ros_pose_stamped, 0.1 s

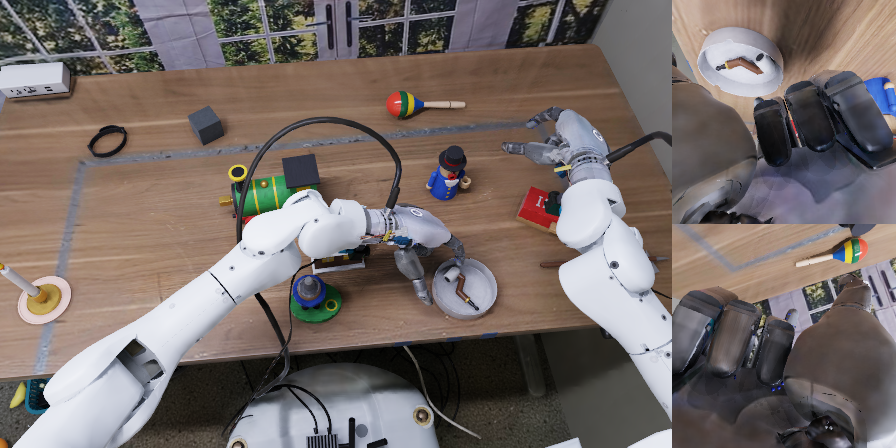R 539 -396 210, 55 31 -77, -53 85 -4, 55, tips -51 -137 228, -47 -203 229, -17 -148 123, 4 -150 118, 19 -160 112. L 366 -222 75, -32 -15 -93, 68 -73 -11, 85, tips -81 111 224, -84 214 223, -34 144 125, -13 145 122, 3 153 113. Camera 44 12 879, 50 -9 -86, -17 -98 0
right_pose: {position: {x: 0.5390, y: -0.3963, z: 0.2100}, orientation: {x: -0.265, y: 0.903, z: 0.075, w: 0.329}}
right_gripper: {position: 0.0547}
right_thumb: {thumb_x: -0.0513, thumb_y: -0.1366, thumb_z: 0.2281}
right_index: {index_x: -0.0473, index_y: -0.2026, index_z: 0.2288}
right_middle: {middle_x: -0.0166, middle_y: -0.1485, middle_z: 0.1228}
right_ring: {ring_x: 0.0038, ring_y: -0.1498, ring_z: 0.1177}
right_little: {little_x: 0.0190, little_y: -0.1601, little_z: 0.1118}
left_pose: {position: {x: 0.3662, y: -0.2223, z: 0.0755}, orientation: {x: 0.912, y: 0.368, z: -0.181, w: 0.010}}
left_gripper: {position: 0.0850}
left_thumb: {thumb_x: -0.0805, thumb_y: 0.1113, thumb_z: 0.2240}
left_index: {index_x: -0.0840, index_y: 0.2142, index_z: 0.2227}
left_middle: {middle_x: -0.0344, middle_y: 0.1441, middle_z: 0.1245}
left_ring: {ring_x: -0.0127, ring_y: 0.1449, ring_z: 0.1219}
left_little: {little_x: 0.0034, little_y: 0.1526, little_z: 0.1133}

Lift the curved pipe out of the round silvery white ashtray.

right_pose: {position: {x: 0.5389, y: -0.3963, z: 0.2098}, orientation: {x: -0.265, y: 0.904, z: 0.075, w: 0.328}}
right_gripper: {position: 0.0574}
right_thumb: {thumb_x: -0.0511, thumb_y: -0.1371, thumb_z: 0.2281}
right_index: {index_x: -0.0470, index_y: -0.2020, index_z: 0.2287}
left_pose: {position: {x: 0.3624, y: -0.2673, z: 0.0596}, orientation: {x: 0.925, y: 0.346, z: -0.158, w: -0.017}}
left_gripper: {position: 0.0871}
left_thumb: {thumb_x: -0.0804, thumb_y: 0.1116, thumb_z: 0.2241}
left_index: {index_x: -0.0839, index_y: 0.2138, index_z: 0.2228}
